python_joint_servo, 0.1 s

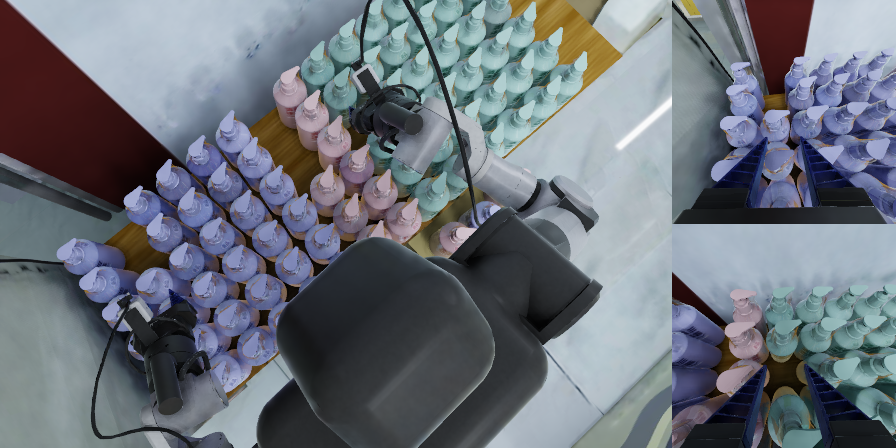R joints 3 -39 -1 -124 -19 68 -63, 404 -366 239, 69 -12 -71, -12 -99 5, 55. L joints 12 23 -3 -139 16 66 81, 372 230 259, 76 -12 -64, -16 -99 0, 50. Camera 119 -17 1230, 12 -12 -99, -69 -72 0
right.servo_j([0.044, -0.679, -0.014, -2.170, -0.335, 1.193, -1.104])
right.gripper.move(0.055)
left.servo_j([0.210, 0.400, -0.054, -2.418, 0.272, 1.144, 1.416])
left.gripper.move(0.050)

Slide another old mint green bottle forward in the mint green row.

right.servo_j([0.011, -0.706, -0.026, -2.110, -0.404, 1.156, -1.140])
right.gripper.move(0.056)
